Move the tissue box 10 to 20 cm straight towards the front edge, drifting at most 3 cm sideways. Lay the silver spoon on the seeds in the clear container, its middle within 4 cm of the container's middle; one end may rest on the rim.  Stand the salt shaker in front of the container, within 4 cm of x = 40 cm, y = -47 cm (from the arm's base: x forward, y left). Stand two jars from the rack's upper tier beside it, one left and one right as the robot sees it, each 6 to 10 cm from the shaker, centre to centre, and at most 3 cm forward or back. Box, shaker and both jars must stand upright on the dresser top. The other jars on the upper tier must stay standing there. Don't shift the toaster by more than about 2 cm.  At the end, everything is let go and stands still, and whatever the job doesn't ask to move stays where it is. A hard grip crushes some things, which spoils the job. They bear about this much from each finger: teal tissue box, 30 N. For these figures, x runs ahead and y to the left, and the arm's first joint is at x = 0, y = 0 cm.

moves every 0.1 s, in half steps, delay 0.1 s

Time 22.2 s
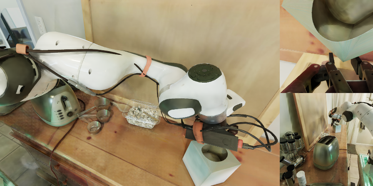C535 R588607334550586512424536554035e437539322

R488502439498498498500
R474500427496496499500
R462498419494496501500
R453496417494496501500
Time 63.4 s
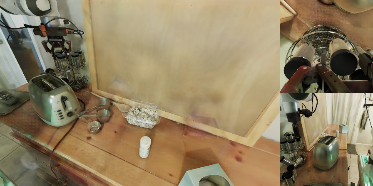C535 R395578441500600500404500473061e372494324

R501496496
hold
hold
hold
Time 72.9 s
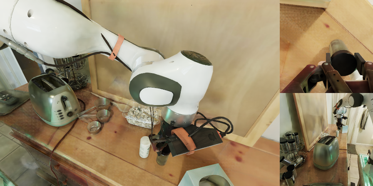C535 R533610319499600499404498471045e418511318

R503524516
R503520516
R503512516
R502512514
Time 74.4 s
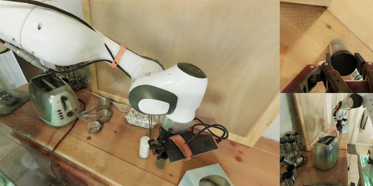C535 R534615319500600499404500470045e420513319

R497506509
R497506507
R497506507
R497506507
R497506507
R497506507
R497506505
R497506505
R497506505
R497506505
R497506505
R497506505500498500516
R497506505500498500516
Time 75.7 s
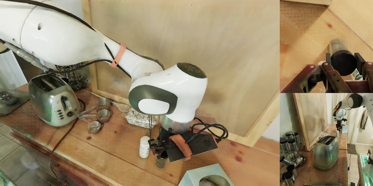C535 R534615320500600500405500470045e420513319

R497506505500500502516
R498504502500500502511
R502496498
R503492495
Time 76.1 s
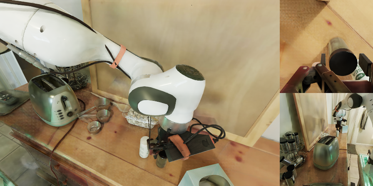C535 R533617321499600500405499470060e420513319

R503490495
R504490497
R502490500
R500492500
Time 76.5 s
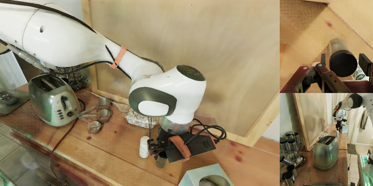C535 R534617320500600500405500470060e420513319

R498496500
R496498499
R496498499
R496498499
R496498499
R496498499
R496498499
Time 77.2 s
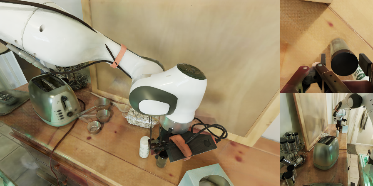C535 R534616320500600500405500470060e420513319

hold
hold
hold
hold
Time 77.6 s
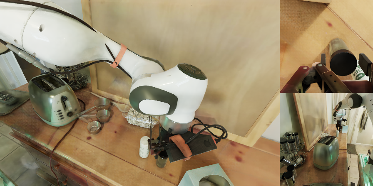C535 R534616320499600500405499470060e420513319

R498454500
R498410500
R493386505498504498500
R486382511498510498500
R466404524498514498500
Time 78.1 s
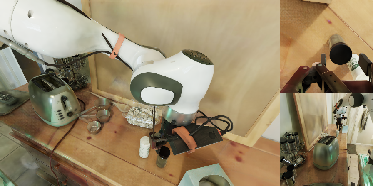C535 R533601321499600501404500471060e416509317

R451428535496516501500
R437454545496516501500
R424474553496516501500
R420484552496516501500
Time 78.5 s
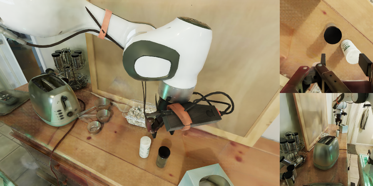C535 R527592328499600501403499476060e410504316

R416488553498516498500
R416488553498516498500
R416488553499516496500
R434492542499512494500
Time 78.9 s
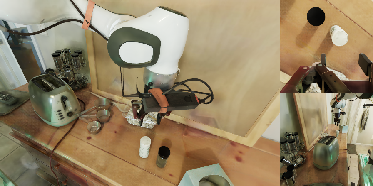C535 R516589336497600500402497482060e402499314

R436492543501512494500
R435490545501514494500
R430490552501514492500
R443492546499512492500
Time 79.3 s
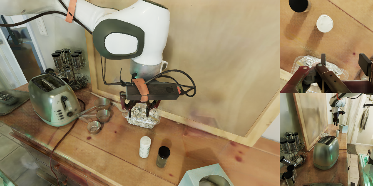C535 R506587343496600500401496486060e395495311

R439490549501512492500
R438490551501514492500
R432488556501514492500
R445490548501512492500
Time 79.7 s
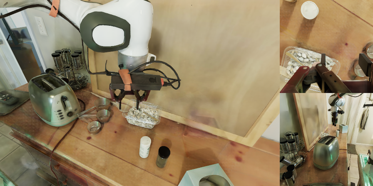C535 R496585351496600500400496491060e390493308

R443490548501512492500
R442488550501514492500
R434488556501514492500
R447490545501512492500
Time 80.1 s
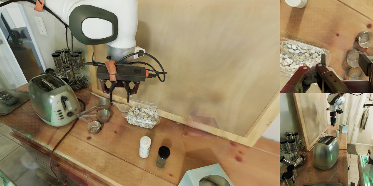C535 R486582359496600500400496496060e384491304

R443490548501512492500
R441490548501514492500
R434488554499516492500
R447490545499512492500
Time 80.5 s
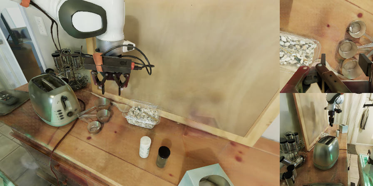C535 R478580366497600500400497500060e381490301

R445490546499512494500
R441488546501514494500
R434488552499516494500
R444490542499512494500
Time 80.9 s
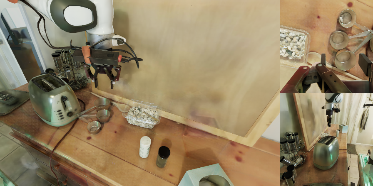C535 R469578374498600500400498505060e378489299

R440488543499512494500
R439488545499514496500
R433488550497514496500
R444490540497512496500
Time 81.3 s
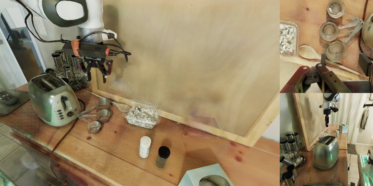C535 R460575382498600501400498509060e376489298

R442490542497512496500
R441490545497514496500
R434488552497516496500
R444490542499514496500
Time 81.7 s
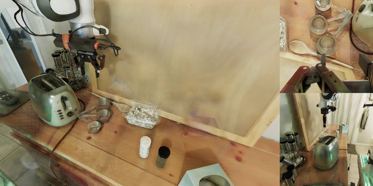C535 R450573389498600500401498514060e374489298

R443488546499514496500
R441488548499514496500
R434486556498516498500
R445488548498514498500
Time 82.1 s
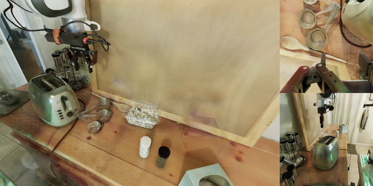C535 R441571396499600500402499518060e373489298

R446486552500514498500
R445486556500514498500
R438486563500516498500
R447490556500514500500
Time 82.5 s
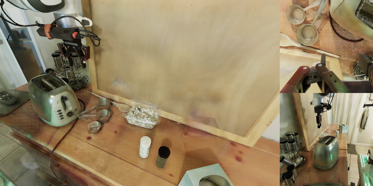C535 R431569404500600501403500523060e372489299

R445490560498514500500
R444492564498514502500
R437492573498516502500
R448494566498514502500
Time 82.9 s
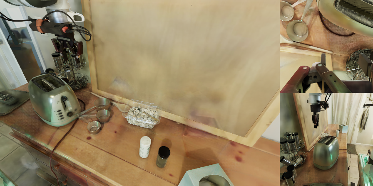C535 R423567410500600500404500527060e371489301

R447494568498514502500
R443494570498516502500
R436492576500516502500
R446496566500514502500
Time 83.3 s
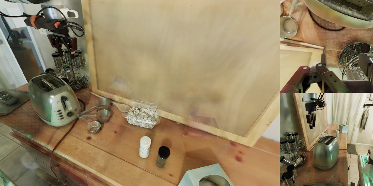C535 R414565418500600501405500532060e371489305

R444496566498514502500
R443494568498516502500
R436492576498516502500
R445494568498514502500
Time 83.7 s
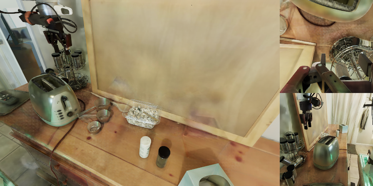C535 R404562427501600501407500536060e371490310

R443496568498514502500
R441496571498514502500
R436494576498516502500
R445496568498514502500
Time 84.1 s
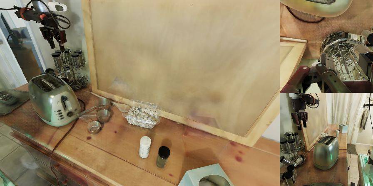C535 R395560435500600501409500541060e371491316

R450498563498514502500
R459500556498512500500
R466500550498512500500
R469502546498510500500
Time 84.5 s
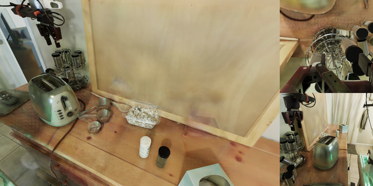C535 R388559441500600501410499544060e371493321

R474504541498510500500
R480504536498508500500
R483506531498508500500
R485506529498508498500
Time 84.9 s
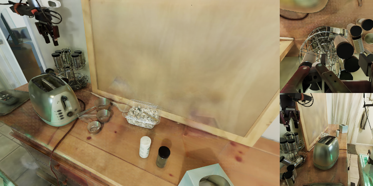C535 R385558444499600501411499545060e371494324

R485506529498508498500
R485506529498508498500
R488508526498508498500
R493508521498506498500
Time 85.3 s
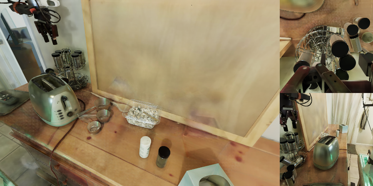C535 R383558446499600501412499547060e371494326

R499510516
R500510514
R500510514
R500510512
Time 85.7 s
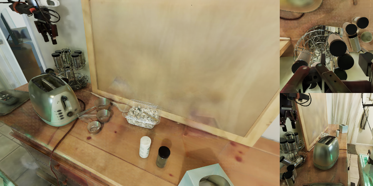C535 R383558447499600500412499547060e371495327

R502510512
R501508508
R501504506
hold
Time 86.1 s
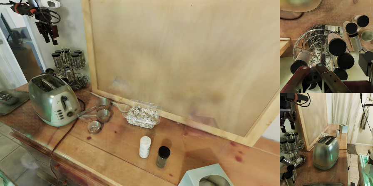C535 R383559448500600500413500549060e371495329

hold
R502496498
R501498496
hold
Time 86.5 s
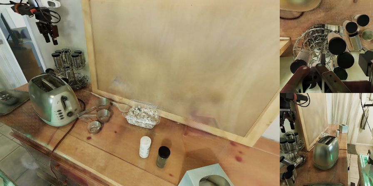C535 R383559449500600500413500549060e371496329

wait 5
R499530496500504500500
R499556496500508500500
R500572498502510500500
R500572502504510499500
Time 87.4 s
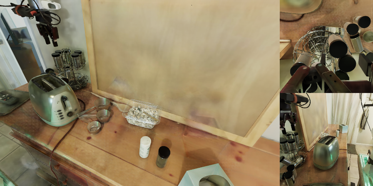C535 R383564448500600498414501551060e371496329

R503562504506506499500
R503550506506504499500
R503540506506502499500
R503534506506502499500
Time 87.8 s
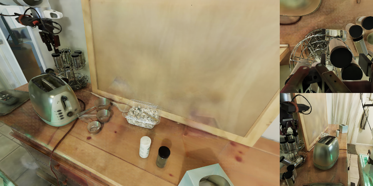C535 R382573447500600497415501552060e371496329

R503528508506502499500
R503524508506502499500
R504522510506502499500
R504522510506502499500
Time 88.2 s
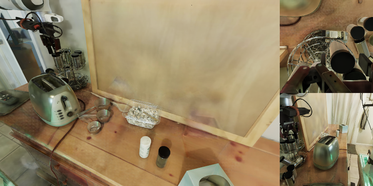C535 R382576447500600497415501552060e371496329

R504522510506502499500
R504518510506502499500
R504514512506502499500
R504508512506502499500
